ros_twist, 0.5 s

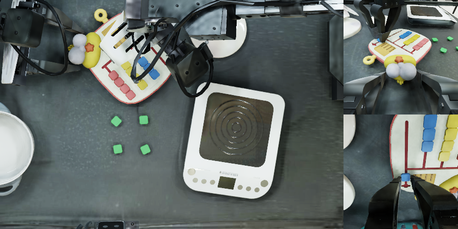R 25 -40 33, 1 6 -100, -67 74 4, 13. L -11 59 17, -15 -87 -47, -99 14 5, 51. Camera -114 -1 884, 0 -11 -99, 0 -99 11

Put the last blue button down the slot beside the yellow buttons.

right_twist: {linear: {x: -0.001, y: -0.001, z: 0.001}, angular: {x: 0.00, y: 0.00, z: 0.00}}
right_gripper: {position: 0.000}
left_twist: {linear: {x: 0.000, y: 0.000, z: 0.000}, angular: {x: 0.00, y: 0.00, z: 0.00}}
left_gripper: {position: 0.014}
